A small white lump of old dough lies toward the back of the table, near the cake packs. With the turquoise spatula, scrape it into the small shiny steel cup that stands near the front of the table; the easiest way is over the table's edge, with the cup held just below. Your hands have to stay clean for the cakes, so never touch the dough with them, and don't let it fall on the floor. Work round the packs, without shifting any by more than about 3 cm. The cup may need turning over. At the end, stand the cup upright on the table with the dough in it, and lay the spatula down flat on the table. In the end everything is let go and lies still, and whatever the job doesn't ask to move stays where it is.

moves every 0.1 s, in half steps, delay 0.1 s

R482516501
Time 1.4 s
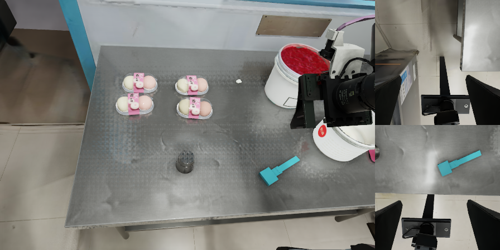C555 R578595323492586551599501514087 L405596310494585552600502507087

R465530500500498500500
R447542497500498500500
R440540492502498500500
R437540491
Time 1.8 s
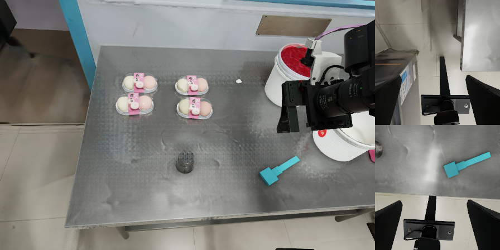C555 R571603324490587548598502518087 L405596310494585552600502507087

R460526491504504499500
R462528493504506499500
R455532496506504499500
R442540494
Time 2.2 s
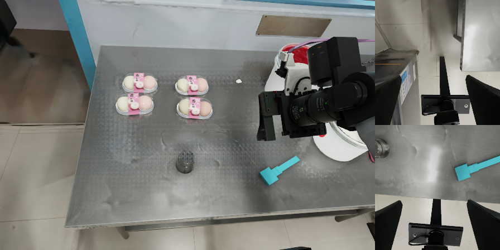C555 R562611324489587547598502520087 L405596310494585552600502507087

R460526493
R462526495504506499500
R455530500506504499500
R443542498
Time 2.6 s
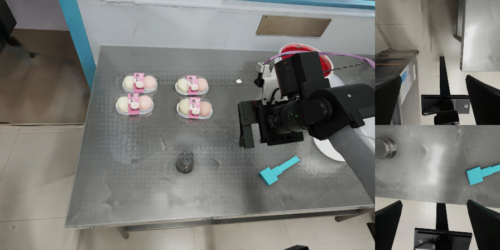C555 R554618323488588547598501522087 L405596310494585552600502507087

R461528497
R461532499502504500500
R452538503
R439552501500500498500
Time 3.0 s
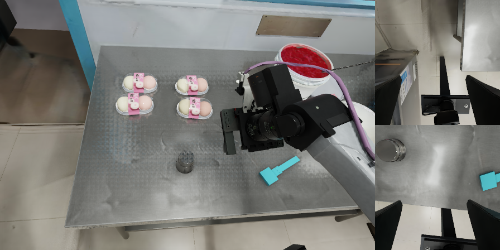C555 R545625323487587548597502523087 L405596310494585552600502507087

R459540499
R460540501
R452542504504504499500
R440552503502502498500
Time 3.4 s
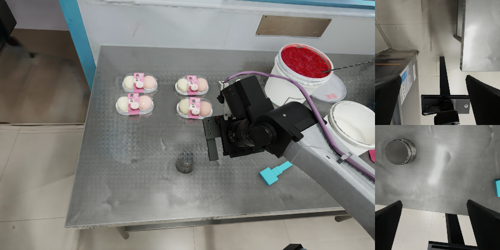C555 R536632323486587547597502525087 L405596310494585552600502507087

R461542499
R462540501500504498500
R458536505
R454540502502502498500
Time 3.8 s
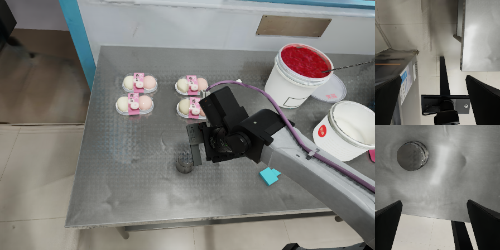C555 R528640323486588546596502526087 L405596310494585552600502507087

R463538498
R472528501502502498500
R476520504
R480518504
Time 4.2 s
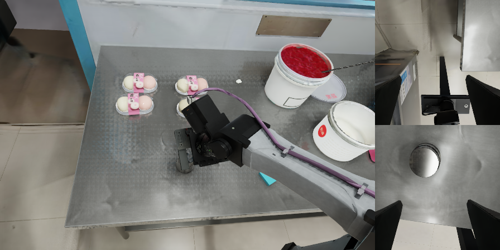C555 R522646323486588545596501527087 L405596310494585552600502507087

R482516501
R486514500
R486512502502500498500
R486514502
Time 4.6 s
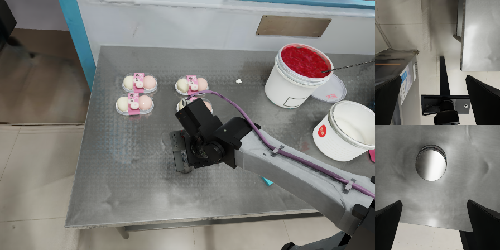C555 R519648322486588545596501527087 L405596310494585552600502507087

R484514503
R487508504
R492504503
R495500505
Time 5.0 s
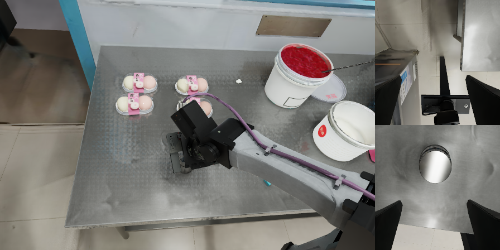C555 R517650322486589544596501528087 L405596310494585552600502507087

R495498505
R495498505
R495498505
R497498505
R499498504
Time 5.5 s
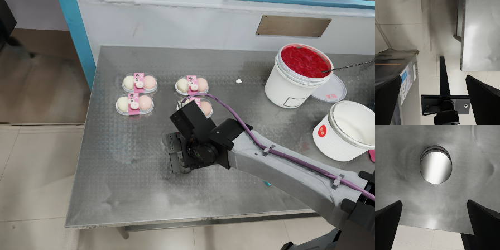C555 R517650322487589544596501528087 L405596310494585552600502507087

R498498502
hold
hold
hold
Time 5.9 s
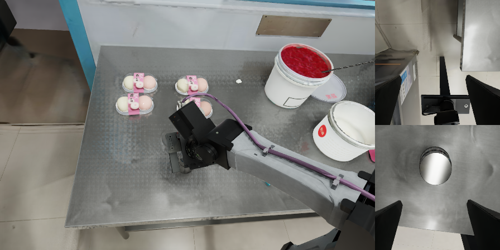C555 R517650323487588545596500527087 L405596310494585552600502507087

hold
R497506507
R498516513
R497532519 L515510495495498495500
R500544524 L531518492488496490500
R504552520 L554534486478492482500
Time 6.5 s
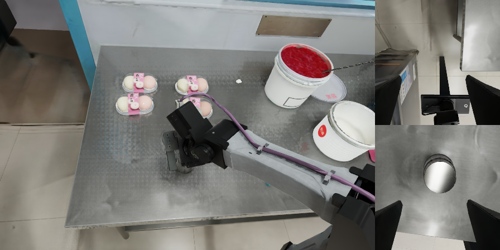C555 R514652326485587547596501527087 L406596309495586551600501507087

R511556516495500497500 L568544484473488476500
R512546512 L561540487476486478500
R512542510495498497500 L565540486475484476500
R510540510495498497500 L572540485473484474500
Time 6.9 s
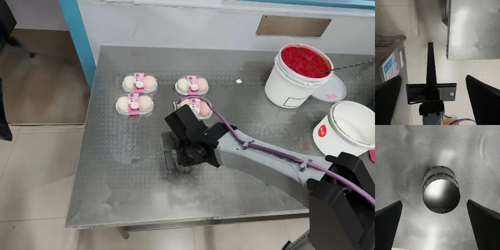C555 R513660329486587548596501526087 L415602307502592540599493510087

R510538508495498497500 L567538486475486476500
R513530502493498497500 L571538487473486472500
R512520500493498497500 L577538486470484471500
R512514498 L569532488473486474500
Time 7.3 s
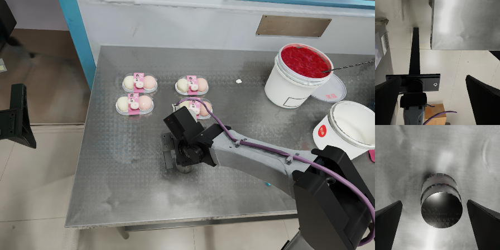C555 R513664331487587547596500526087 L425607305510595528597485517087

R510512498496496499460 L573532489471486473500
R510508498496496501460 L581534488468484471500
R510508498496498501471 L571528489473488474500
R511508496496498499487 L576528491471486473500
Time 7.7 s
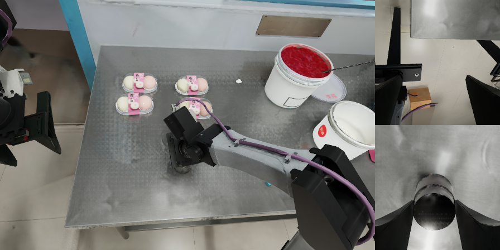C555 R513664331487587547596500527054 L436613303521597515594476525087

R511508496496498499488 L582526493470484471500
R509508496496498499488 L570522494473486474500
R509508496 L575522499471486473500
R509508496 L584520501468484469500
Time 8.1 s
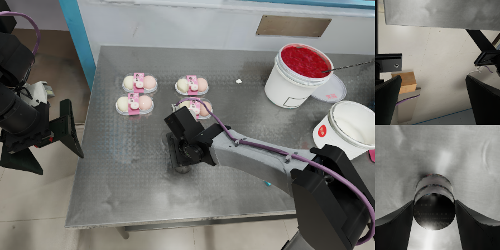C555 R513664332486587547596500527054 L446617302531595503589470534087

R509508496 L571516501475488474500
R509496496 L576516503470486471500
R509482496 L584512505468486469500
R509480496 L570510504473488474500
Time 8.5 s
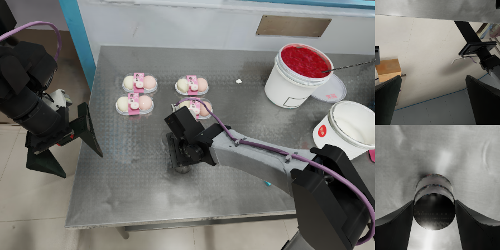C555 R513664331486587547596500528054 L456620303542590493583464543087

R505454495501502504490 L576508505469488473500
R503428493508504509490 L581504510466486469500
R498426500510504510490 L568502508471488475500
R491410497520508523490 L574498515470486471500
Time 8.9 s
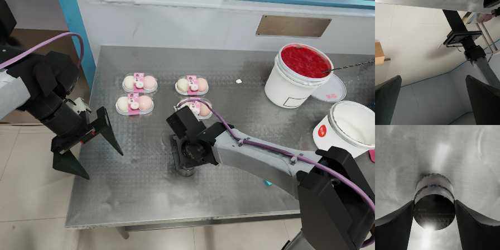C555 R516664329489590543596499528054 L466622304552584484578462551087

R493404485528512530490 L583492520470486469500
R497422484523512526490 L570490516475488472500
R500424478525514526490 L577488521470488471500
R501428471525516528490 L582478528470486467500
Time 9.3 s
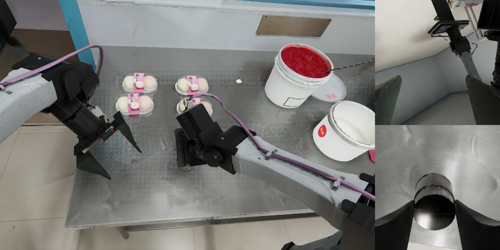C555 R516651328480582554597508523054 L477625307563573474569463561087

R505440471520514521490 L571480524475488472500
R504428475525516526490 L573480524470488471500
R504426475528518530490 L579474531470486469500
R506440475520514523490 L568474527475488472500
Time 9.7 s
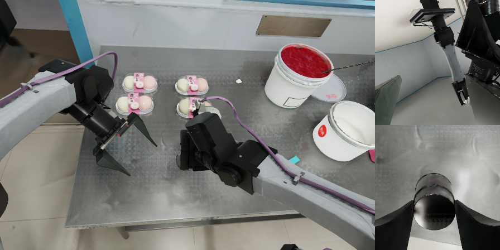C555 R516643323474572564597517520054 L487625311572562469562463570087

R506432479523516524490 L569474524469488473500
R506436479523516524490 L568470528470488471500
R508440474523516524490 L566472529470490471500
R507440481523516524490 L552476519471492477500
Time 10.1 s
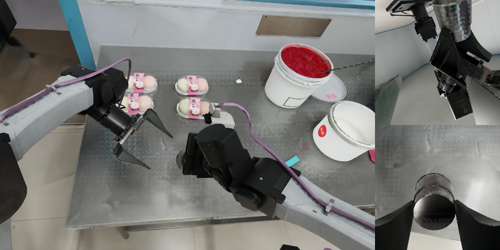C555 R517634318470562572595527517054 L497624315580550467553464577087

R509448484518516521490 L539474515476494482500
R510456486515514518490 L531474513481494485500
R508460488513512516490 L526476512485496486500
R506464491513510514490 L522482508486498488500
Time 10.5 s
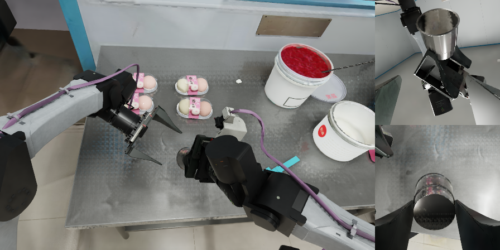C555 R517628315468553579593534515054 L502623318585541466548467581087

R506466491512510512490 L519486507486498490500
R507474493510508510490 L518488507492498491500
R507474495508508511490 L513486504492500491500
R507472493508508511490 L510488500493500493500
